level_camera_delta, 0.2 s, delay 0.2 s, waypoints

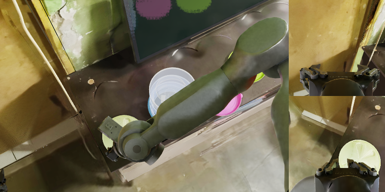R -101 1022 248, -29 94 19, 57 1 82, 25. L -419 865 141, -16 58 80, 98 0 19, 102. Camera 1093, 0 92 38, 100 0 0

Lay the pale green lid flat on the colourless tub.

R494508496500500500501
